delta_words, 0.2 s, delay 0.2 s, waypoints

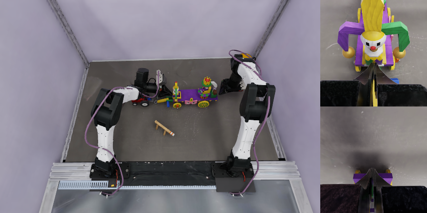R 322 884 576, 0 100 0, 2 0 -100, 0. L 24 865 571, 97 23 1, 1 -1 -100, 0. Camera 954, -4 87 49, 100 4 0

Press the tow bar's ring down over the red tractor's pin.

R left 1 away 1 tipaway 0 L right 14 away 2 tipaway 0
